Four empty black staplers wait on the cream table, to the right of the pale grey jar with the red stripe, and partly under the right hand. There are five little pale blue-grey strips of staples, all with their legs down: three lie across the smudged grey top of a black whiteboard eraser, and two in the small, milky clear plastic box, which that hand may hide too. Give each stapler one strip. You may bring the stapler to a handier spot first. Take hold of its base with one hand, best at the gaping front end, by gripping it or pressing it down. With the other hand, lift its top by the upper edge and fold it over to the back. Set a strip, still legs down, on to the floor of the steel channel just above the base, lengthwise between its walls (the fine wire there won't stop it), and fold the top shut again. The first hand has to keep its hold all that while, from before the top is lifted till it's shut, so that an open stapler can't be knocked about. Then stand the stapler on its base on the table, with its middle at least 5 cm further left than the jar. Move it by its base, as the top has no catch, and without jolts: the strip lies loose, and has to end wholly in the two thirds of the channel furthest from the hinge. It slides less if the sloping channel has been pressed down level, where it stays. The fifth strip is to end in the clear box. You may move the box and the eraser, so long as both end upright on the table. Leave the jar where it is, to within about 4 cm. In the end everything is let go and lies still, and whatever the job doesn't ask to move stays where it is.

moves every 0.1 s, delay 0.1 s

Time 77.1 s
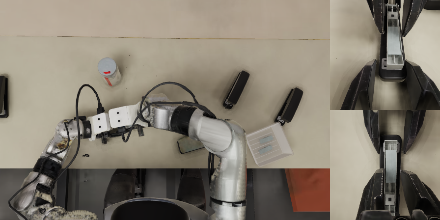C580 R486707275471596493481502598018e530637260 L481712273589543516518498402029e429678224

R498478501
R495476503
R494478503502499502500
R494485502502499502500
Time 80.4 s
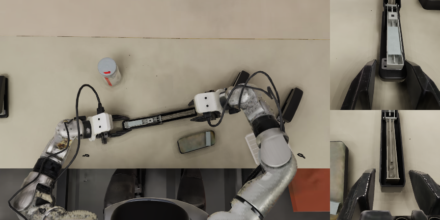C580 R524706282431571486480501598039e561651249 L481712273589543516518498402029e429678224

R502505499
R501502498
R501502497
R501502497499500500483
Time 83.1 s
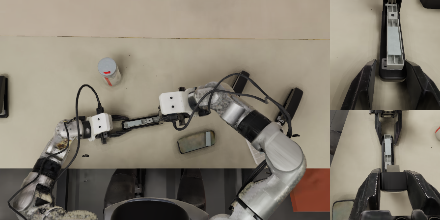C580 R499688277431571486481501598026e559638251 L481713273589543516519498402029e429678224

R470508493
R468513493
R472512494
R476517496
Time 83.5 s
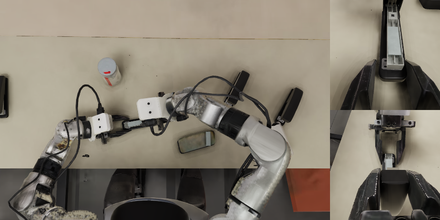C580 R489691275431571486480501598026e553640255 L481713273589543516519498402029e429678224

R475522496
R482518498
R488518499
R488521499
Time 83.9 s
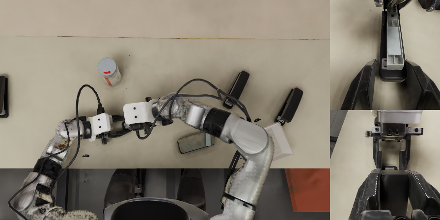C580 R481697273431570485481502598026e547644258 L481713273589543516518498402029e429678224

R490523500
R493519500e494518500
R497510501
R499504501
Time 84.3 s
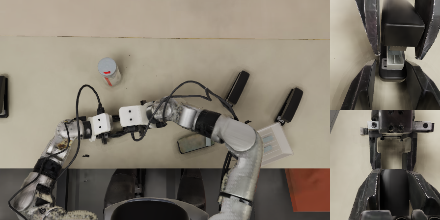C580 R477705272430570485481502598026e544650258 L481712273589543516518498402029e429678224

R500500501502500499518
R500499501501500499518
R498497501501500501510
R497496501
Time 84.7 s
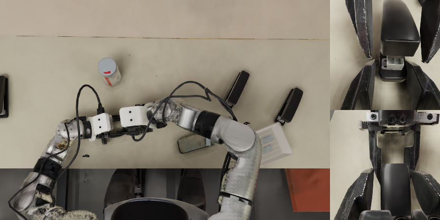C580 R478707272431571486482502598043e544652258 L481712273589543516518498402029e429678224

R500490502502499501509
R503486502501499501509
R510474503501500500505
R515466504
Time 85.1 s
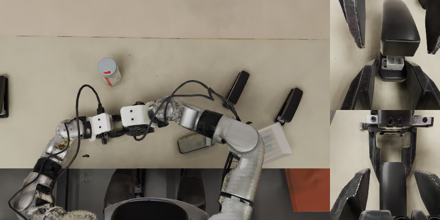C580 R479704273431571487481501598051e545650258 L481712273589543516518498402029e429678224

R513468502
R508477498
R503487498
R500493499
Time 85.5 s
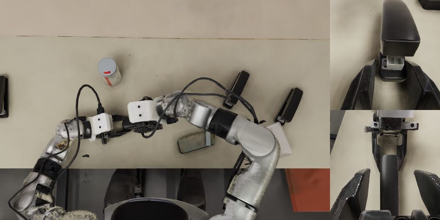C580 R484695274432572487482500598051e550644257 L481712273589543516519498402029e429678224

R498496500
R498496501
R498496501
R498496501
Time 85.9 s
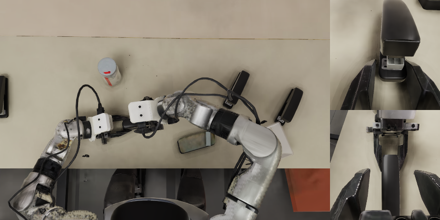C580 R484694274432572487481501598051e550643256 L481712273589543516519498402029e429678224

R499498501
hold
hold
R501498500500498499500 L499494500
R503496501501496497500 L498489500
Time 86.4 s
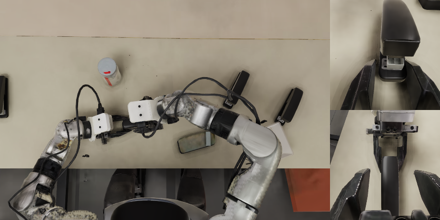C580 R484693274432572486481501598051e550642256 L481712273589543516519498402029e428677224

R512494505502492492500 L491487500500496499490
R522496507504489488500 L484488500499492498490
R532499510505488486500 L472493501500487498490
R538501511505488486500 L466494502500485498490
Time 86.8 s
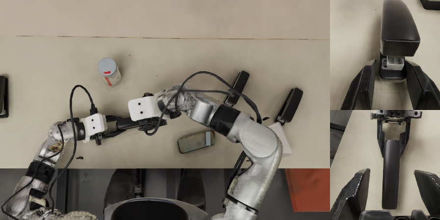C580 R488690275439577481471501596051e549639257 L476710273587545521525498403029e426675221

R532502511504490489500 L471494502502487498490
R533503511504490490500 L469494504502486498490
R536503511505490489500 L464496504501484498490
R535502511505491490500 L463497504501485499490
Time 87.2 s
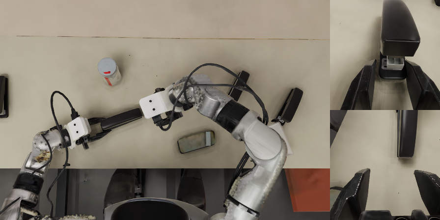C580 R499690278452585477459501591051e551637256 L465710273583544535540497408029e423672215

R536502512506491490500 L462496504502484499490
R538502512506490489500 L460496503502483499490
R536502512506490490500 L462497503501484499490
R536502512507490490500 L461496504501484499490
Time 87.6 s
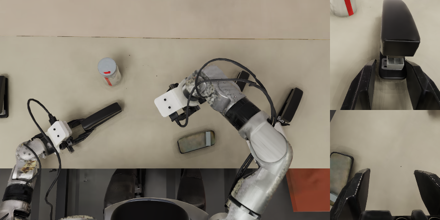C580 R511690282465591478448501585051e553636255 L452710273575544550557498418029e422670209

R539502512507490490500 L459497503501483500490
R537503510506491490500 L461498501500484500490
R538503510507491490500 L460498502501484500490
R540503510507490490500 L457498502501482500490
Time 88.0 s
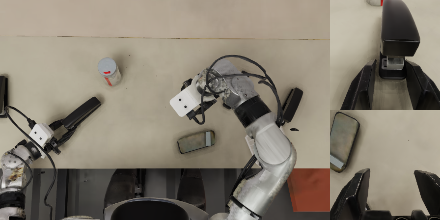C580 R522690286477596483438499578051e554635254 L439709274564544563571498429029e421669206

R538504509506491491500 L460499501500483500490
R538504509506490491500 L460499500500483499490
R541504510507490490500 L457499500500482499490
R538503509507491491500 L459501499500484499490
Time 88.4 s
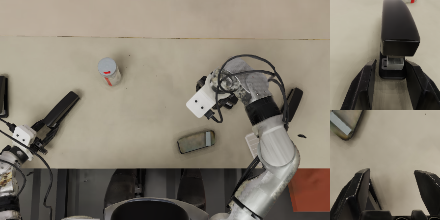C580 R532690289487598488430499571051e556636253 L428709275553543573581499442029e421668205

R540505509508491491500 L459501498500483500490
R542506509509489490500 L457501498499482500490
R536506507507491491500 L464500498499485500490
R532511505507491492500 L469504498499488499490
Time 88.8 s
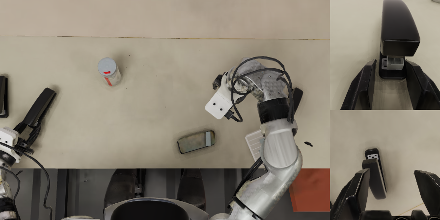C580 R546690293498600499420499560051e558636252 L413709276536543583592499460029e422670206

R532517505509490491500 L473506498500489500490
R526519502508491492500 L480511497499492500490
R519518500505493493500 L488514495499496501490
R510513498502496496500 L494512495
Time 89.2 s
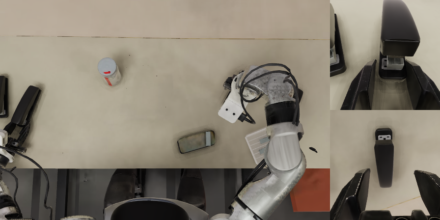C580 R554694295504599511414498550051e559637250 L405710277527541587596499471029e423671209

R508508498500499496500 L497509493
R507505497 L498505494497500501516
R507504497 L499503496498500500516
R506504497 L499503496498500500513
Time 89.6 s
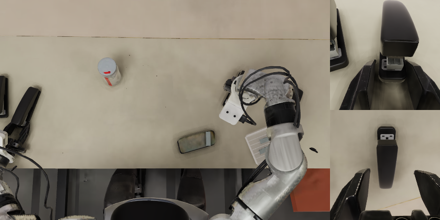C580 R554696295505599513412499548051e560637250 L404712277526541587596499471035e423673210

R506504497 L498504496
R505503498 L498497493
R504502498 L497489491
R503501499 L498479492
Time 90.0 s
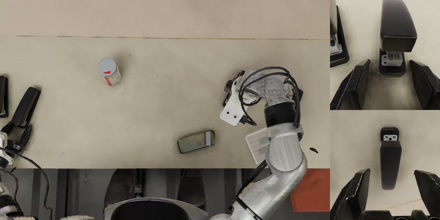C580 R555697295507599512412501548051e560637250 L404712274526544586596499471043e423672209

L498474495
L499476496
L499479497
L498482498
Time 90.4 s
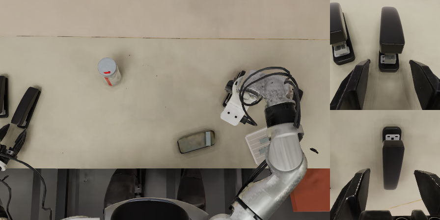C580 R556697295508599512413501548051e560637250 L403706271527545585596499471043e421666203

L498487499
L497490499
L497490498
L497490497
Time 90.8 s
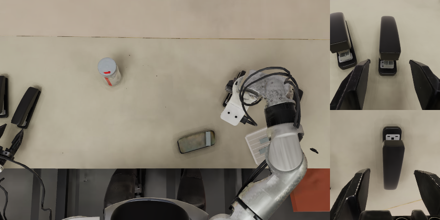C580 R556697295508599512413501548051e560637250 L403702270527543586596499471043e420664201

L498490497
L497490497
L497492498
L498494500
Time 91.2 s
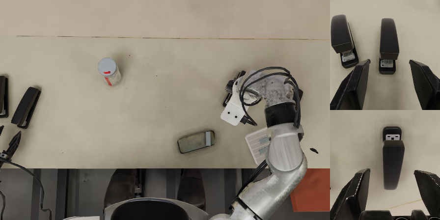C580 R556697295508599512413501548051e560637250 L403699269527543586596499471043e420662199

L499496501
L498497500
L498498500
L497498500
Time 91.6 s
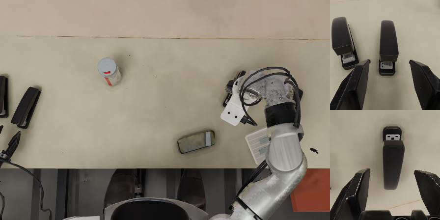C580 R556697295508599512413501548051e560637250 L403698269527543586596499471043e420661199

L498499500
hold
hold
hold
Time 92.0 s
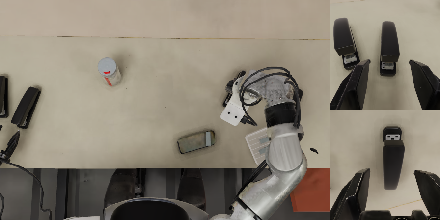C580 R556697295508599512413501548051e560638250 L402698269526543587596499471043e420661199

hold
R500505501500500500490
R501511503500500500490
R502521506500500500494
R504528509
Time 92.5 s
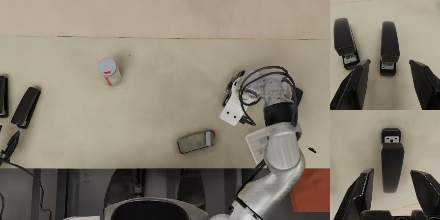C580 R556700295507599511413500549042e559640251 L402698269526542587596499471043e420661199

R505529509
R507526508
R507519506
R507514504
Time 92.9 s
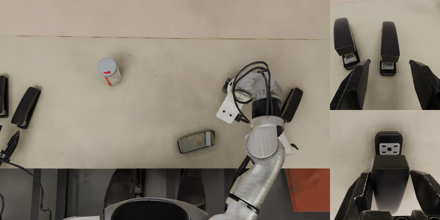C580 R556710298506599511412500548042e553647255 L402698269526542587596499471043e420661199

R507506502
R506501501
R505500499
R503500499
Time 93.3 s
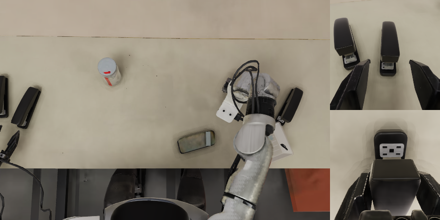C580 R557713298506599512413499549042e549651257 L402698269526542587596499471043e420661199

R502500499500499499460
R503500499500499499460
R501500500500499500472e496502501
R501500500500500499472e494503502
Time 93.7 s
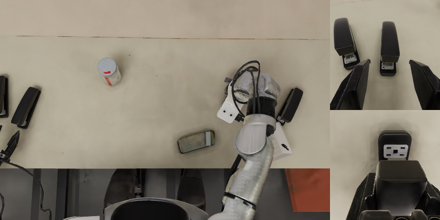C580 R557713298506599511412499548029e549650256 L402698269526542587596499471043e420661199

R502500500500500499472
Re495503501
R500493500500501500490e497500501
R498487499e508492498
